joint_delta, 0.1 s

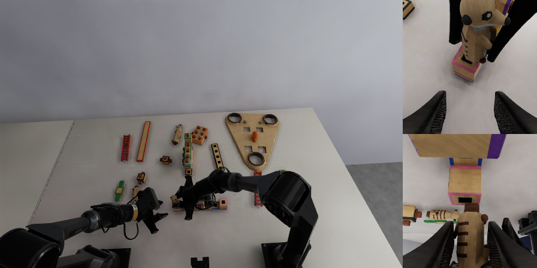R joints 46 108 -52 84 30 63, 199 73 86, 0 71 -70, -100 0 -1, 31. L joints -21 79 -12 82 -27 -47, 177 132 72, 30 -58 -76, -90 -44 -1, 46. Camera -96 -35 887, 62 0 -79, -3 -100 -3

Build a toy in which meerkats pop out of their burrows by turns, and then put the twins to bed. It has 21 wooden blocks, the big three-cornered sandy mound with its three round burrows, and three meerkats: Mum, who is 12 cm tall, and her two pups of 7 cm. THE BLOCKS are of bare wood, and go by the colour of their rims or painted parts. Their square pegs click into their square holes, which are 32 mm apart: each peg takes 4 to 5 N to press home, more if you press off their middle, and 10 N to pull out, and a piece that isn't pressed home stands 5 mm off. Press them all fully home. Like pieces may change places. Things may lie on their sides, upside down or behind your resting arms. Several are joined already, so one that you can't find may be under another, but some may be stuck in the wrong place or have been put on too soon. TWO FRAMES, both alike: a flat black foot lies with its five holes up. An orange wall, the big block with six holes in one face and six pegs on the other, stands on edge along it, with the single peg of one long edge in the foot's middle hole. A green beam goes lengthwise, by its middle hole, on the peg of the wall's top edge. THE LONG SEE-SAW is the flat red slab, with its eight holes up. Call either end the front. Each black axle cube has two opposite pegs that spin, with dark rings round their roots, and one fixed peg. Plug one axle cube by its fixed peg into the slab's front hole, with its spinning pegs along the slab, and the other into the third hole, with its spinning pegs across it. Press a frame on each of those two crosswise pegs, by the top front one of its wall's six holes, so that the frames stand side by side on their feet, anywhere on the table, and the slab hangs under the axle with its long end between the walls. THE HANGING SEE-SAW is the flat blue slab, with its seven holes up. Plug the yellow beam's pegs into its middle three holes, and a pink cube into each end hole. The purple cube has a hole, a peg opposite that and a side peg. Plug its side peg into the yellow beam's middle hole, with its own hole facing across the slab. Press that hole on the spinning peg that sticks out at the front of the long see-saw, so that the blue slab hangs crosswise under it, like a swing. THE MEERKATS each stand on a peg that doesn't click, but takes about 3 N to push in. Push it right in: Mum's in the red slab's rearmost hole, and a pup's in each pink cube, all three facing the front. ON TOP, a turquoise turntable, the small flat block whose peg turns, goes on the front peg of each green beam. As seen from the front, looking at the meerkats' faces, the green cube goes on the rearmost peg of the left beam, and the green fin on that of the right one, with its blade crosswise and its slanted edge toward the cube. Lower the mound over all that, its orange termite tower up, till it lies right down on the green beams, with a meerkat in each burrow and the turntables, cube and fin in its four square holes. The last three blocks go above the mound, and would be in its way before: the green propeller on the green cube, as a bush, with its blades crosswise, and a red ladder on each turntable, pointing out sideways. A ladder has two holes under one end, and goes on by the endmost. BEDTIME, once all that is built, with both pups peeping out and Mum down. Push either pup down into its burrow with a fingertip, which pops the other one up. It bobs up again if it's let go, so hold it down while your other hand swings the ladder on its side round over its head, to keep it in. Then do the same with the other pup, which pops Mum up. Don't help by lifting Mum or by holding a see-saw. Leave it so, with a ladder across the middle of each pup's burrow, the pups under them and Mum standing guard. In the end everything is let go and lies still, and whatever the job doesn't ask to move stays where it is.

R501500497500494501469 L500500500500500500499
